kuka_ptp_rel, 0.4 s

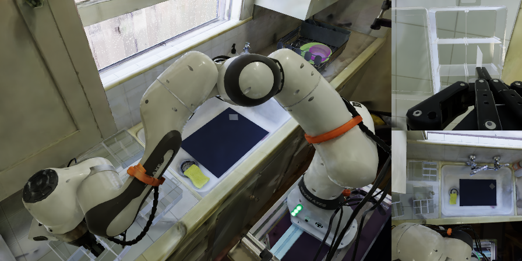R joints 26 53 46 -88 -44 121 -17, 333 616 114, 0 0 -100, -98 -20 0, 1. Camera -49 565 868, 51 -46 -73, -67 -74 0

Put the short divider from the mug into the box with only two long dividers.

PTP_REL {A1 0.18, A2 0.33, A3 -0.34, A4 0.01, A5 -0.51, A6 0.41, A7 0.36}
GRIP(0.0)
